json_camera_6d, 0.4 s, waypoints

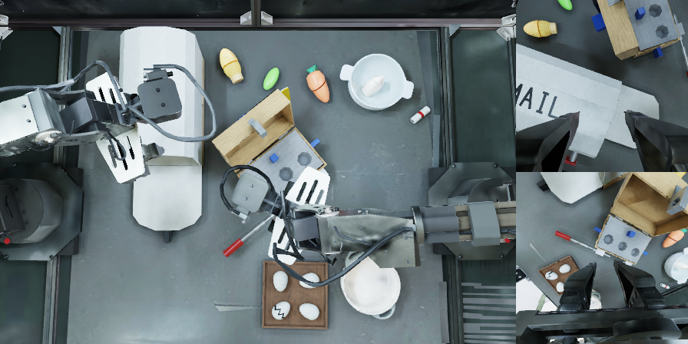R 48 64 688, -21 -5 98, 42 -91 4, 32. L -171 -60 623, 31 0 95, 35 93 -11, 45. Camera 851, 1 -11 -99
{"right": {"position": [0.048, 0.064, 0.688], "rotation": [-0.882, -0.419, -0.216, 0.420, -0.906, 0.041], "gripper": 0.032}, "left": {"position": [-0.171, -0.060, 0.623], "rotation": [0.886, -0.367, -0.284, 0.348, 0.930, -0.115], "gripper": 0.045}}

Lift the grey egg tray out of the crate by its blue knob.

{"right": {"position": [0.057, 0.013, 0.694], "rotation": [-0.698, -0.663, -0.269, 0.677, -0.734, 0.055], "gripper": 0.032}, "left": {"position": [-0.191, -0.063, 0.617], "rotation": [0.885, -0.331, -0.327, 0.313, 0.943, -0.108], "gripper": 0.046}}
